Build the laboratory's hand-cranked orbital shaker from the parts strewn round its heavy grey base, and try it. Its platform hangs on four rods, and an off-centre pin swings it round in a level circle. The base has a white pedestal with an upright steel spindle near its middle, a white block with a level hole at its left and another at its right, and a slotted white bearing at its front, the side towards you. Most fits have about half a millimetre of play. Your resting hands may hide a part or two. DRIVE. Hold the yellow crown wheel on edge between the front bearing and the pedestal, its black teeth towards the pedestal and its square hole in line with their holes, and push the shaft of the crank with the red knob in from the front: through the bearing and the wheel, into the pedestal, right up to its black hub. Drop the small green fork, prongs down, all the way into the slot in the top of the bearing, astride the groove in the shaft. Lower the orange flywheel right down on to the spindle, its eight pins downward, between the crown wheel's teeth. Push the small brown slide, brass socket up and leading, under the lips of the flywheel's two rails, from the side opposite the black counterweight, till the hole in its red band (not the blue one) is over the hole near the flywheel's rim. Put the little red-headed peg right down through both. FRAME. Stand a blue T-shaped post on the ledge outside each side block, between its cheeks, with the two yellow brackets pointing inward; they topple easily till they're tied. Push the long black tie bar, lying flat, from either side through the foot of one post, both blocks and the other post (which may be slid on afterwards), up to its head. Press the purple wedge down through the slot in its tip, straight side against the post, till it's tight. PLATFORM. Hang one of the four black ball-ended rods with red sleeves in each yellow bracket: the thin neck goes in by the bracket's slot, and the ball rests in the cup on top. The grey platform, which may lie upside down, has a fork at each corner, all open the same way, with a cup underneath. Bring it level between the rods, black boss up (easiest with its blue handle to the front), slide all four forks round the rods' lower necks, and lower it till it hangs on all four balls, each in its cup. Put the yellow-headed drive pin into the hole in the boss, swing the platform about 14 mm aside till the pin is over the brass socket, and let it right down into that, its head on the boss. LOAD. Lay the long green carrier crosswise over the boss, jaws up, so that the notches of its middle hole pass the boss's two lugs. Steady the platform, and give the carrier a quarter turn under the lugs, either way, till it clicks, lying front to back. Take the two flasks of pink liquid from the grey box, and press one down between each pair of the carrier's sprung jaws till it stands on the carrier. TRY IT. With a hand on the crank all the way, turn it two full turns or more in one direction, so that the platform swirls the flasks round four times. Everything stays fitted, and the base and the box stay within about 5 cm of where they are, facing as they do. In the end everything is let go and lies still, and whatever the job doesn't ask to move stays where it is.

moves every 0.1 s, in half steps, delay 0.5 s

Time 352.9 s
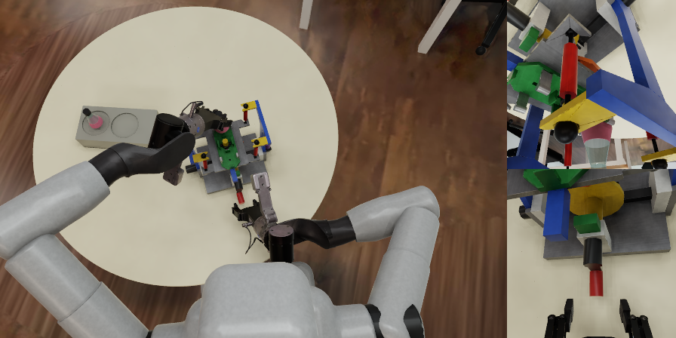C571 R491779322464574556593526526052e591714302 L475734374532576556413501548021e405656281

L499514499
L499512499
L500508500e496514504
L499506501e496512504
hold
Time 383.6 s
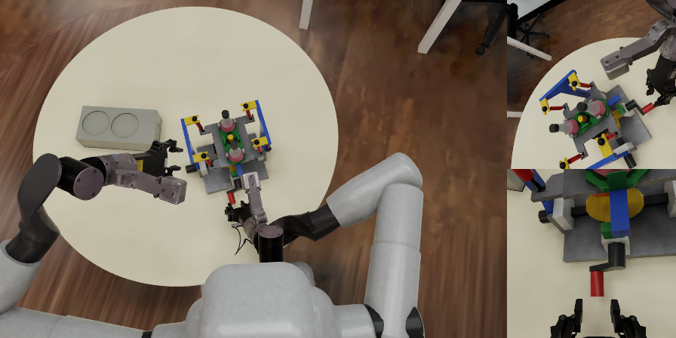C571 R485774321463574556593526526032e575694313 L455708332550577541484554418036e377684246

hold
hold
hold
hold
hold
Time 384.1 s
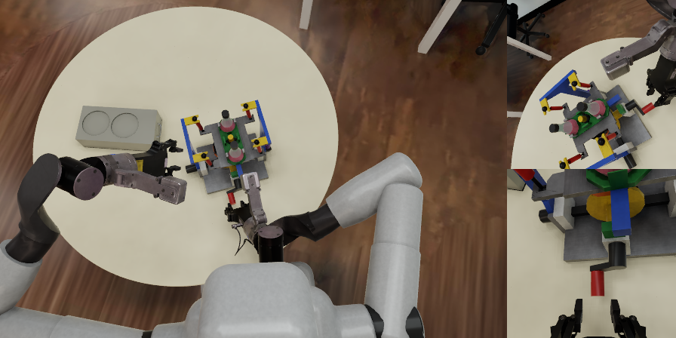C571 R485774320463574556593526526032e575694313 L455708332550577541484554418036e377684246

hold
hold
hold
hold
hold
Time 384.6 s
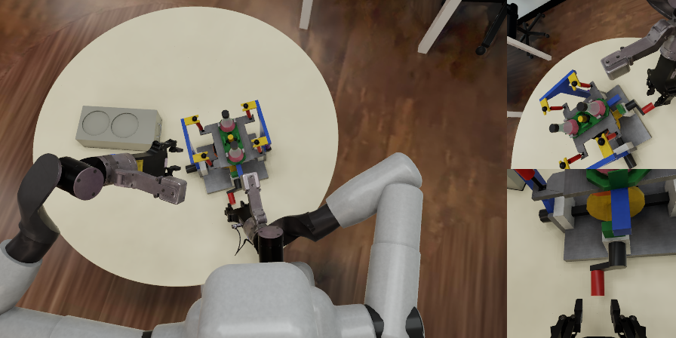C571 R485774320463574556593526526032e575694313 L455708332550577541484554418036e377684246

done
